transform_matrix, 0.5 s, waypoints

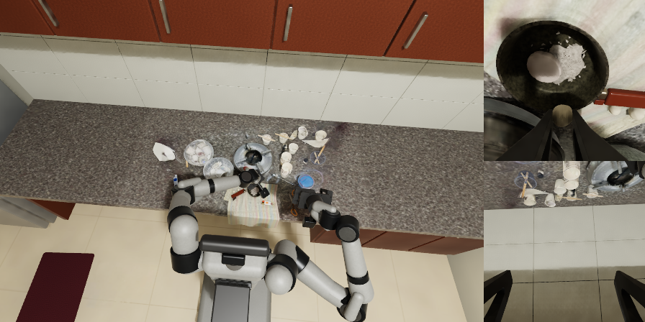R 278 -257 406, 79 1 -61, 2 100 4, 89. L 451 -37 52, 14 12 -98, -67 74 -1, 17. Camera -149 -26 1298, 51 3 -86, 8 -100 1
right matrix: -0.612 0.020 0.791 0.278 0.045 0.999 0.009 -0.257 -0.790 0.041 -0.612 0.406; gripper: 0.089
left matrix: -0.732 -0.668 0.136 0.451 -0.658 0.744 0.115 -0.037 -0.178 -0.005 -0.984 0.052; gripper: 0.017

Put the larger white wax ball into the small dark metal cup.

left matrix: -0.754 -0.644 0.132 0.447 -0.633 0.765 0.118 -0.053 -0.177 0.005 -0.984 0.044; gripper: 0.001
